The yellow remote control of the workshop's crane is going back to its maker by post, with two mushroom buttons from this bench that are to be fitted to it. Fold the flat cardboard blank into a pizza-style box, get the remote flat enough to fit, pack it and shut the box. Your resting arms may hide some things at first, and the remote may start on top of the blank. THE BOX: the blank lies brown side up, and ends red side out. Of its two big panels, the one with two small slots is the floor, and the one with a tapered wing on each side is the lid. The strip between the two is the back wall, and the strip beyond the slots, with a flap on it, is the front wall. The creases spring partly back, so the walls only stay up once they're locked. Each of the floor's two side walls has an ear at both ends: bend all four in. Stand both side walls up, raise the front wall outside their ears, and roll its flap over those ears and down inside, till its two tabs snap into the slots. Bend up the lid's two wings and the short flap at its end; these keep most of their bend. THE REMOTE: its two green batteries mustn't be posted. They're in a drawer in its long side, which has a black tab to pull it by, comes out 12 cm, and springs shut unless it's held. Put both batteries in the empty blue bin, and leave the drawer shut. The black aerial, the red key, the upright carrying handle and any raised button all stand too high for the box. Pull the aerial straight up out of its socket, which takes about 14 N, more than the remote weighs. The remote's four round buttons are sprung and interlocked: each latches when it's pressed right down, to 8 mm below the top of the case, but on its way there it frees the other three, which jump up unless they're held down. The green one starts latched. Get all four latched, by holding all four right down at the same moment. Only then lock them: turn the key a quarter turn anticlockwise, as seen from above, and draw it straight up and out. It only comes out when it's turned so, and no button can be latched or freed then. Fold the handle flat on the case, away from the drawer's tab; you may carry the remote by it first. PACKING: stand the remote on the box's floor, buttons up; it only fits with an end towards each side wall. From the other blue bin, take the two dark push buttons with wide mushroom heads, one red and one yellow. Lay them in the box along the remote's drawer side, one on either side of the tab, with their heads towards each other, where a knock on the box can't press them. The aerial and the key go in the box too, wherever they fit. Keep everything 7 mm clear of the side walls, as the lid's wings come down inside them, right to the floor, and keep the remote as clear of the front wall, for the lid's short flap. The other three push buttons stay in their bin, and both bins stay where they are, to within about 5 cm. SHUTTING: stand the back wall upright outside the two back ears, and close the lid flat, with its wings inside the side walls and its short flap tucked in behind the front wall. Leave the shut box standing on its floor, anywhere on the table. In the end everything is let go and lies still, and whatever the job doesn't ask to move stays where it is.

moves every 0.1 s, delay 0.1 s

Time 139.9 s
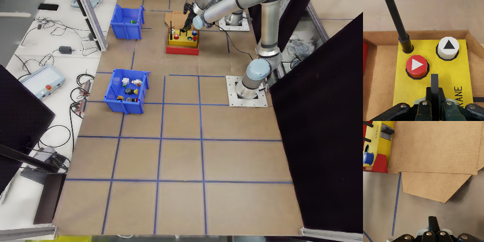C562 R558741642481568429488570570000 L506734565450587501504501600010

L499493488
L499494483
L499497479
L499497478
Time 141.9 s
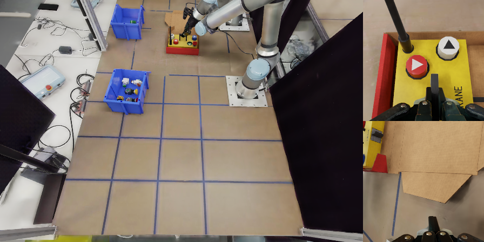C562 R558741642481568429488570570000 L505733550450587501504501600010

L500498495
L500498496
L500499497
L500500498
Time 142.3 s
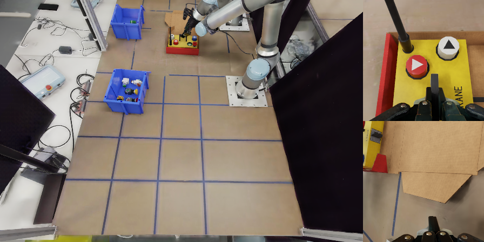C562 R558741642481568429488570570000 L505733549450587501504501600010

L500501499
L500502500
hold
L500503500
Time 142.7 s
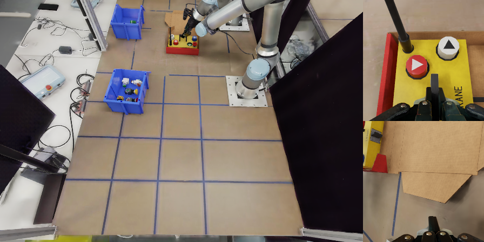C562 R558741642481568429488570570000 L505733548450587502504501600010

L500503500
L500504500
L500504500
L500503500
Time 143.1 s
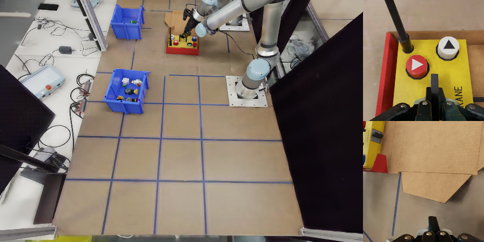C562 R558741642481568429488570570000 L505734548450587502504501600010

L500502500
hold
hold
hold
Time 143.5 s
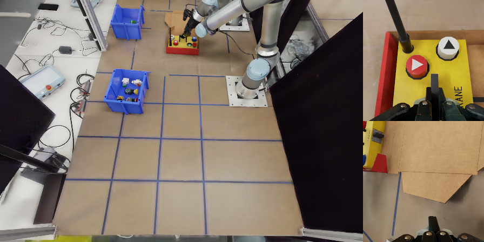C562 R558741642481568429488570570000 L505734549450586502504500600010

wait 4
R499503495
R499507491
R499511486
R498514484
R498515482
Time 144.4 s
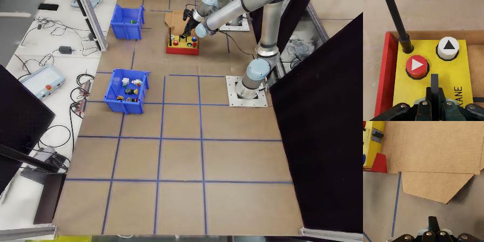C562 R558742640481568429488570570000 L505734549450586502504500600010

R498512486
R498512485
R498513485
R498514484
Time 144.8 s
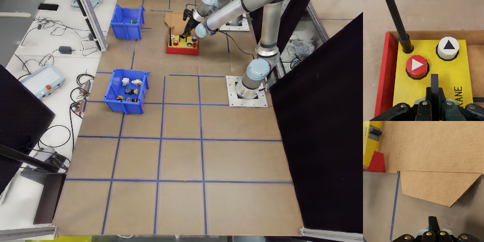C562 R558745637481568429488570570000 L505734549450586502504500600010

R498515482
R498516482
R499512485
R498510490
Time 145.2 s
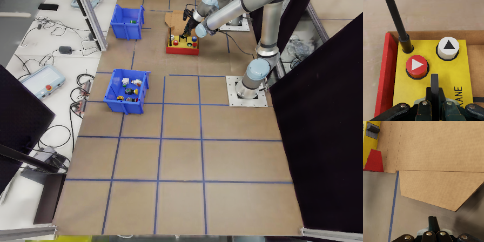C562 R557749633481568429488570570000 L505734549450586502504500600010

R498508494
R493505497
R488503499
R483495500
